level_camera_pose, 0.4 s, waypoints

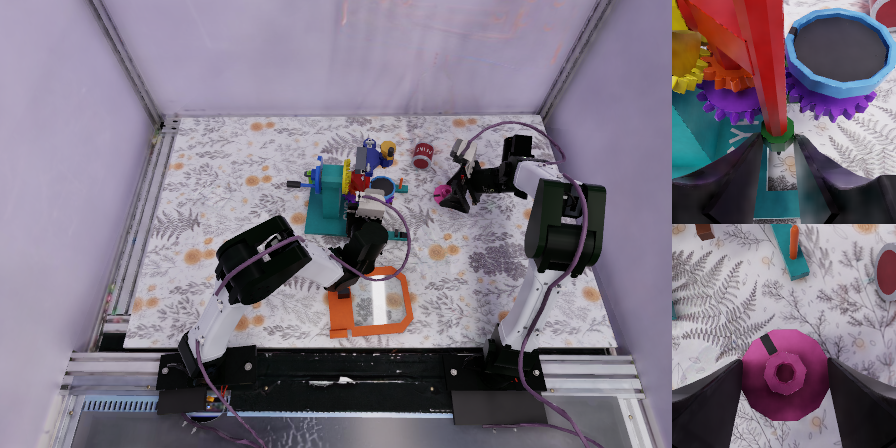R 268 890 623, -78 51 35, 41 -1 91, 64. L 58 894 571, 9 17 98, 99 5 -10, 22. Camera 965, -1 86 51, 100 1 0
R567723406422551535541499591064 L514723393509517598599505490022

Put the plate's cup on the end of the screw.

R546705404414549518520498598023 L514723393509517598599504490000
